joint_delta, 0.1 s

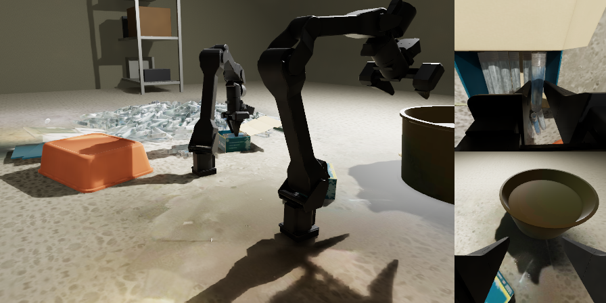R joints 1 70 74 -45 0 0, 351 -222 289, 76 1 -65, 2 -100 0, 86. L joints 41 108 79 -68 5 53, 246 426 68, -3 -15 -99, -20 -97 15, 17. Camera -483 -732 389, 49 82 -28, 86 -51 0

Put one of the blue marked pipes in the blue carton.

L495508452563500494494
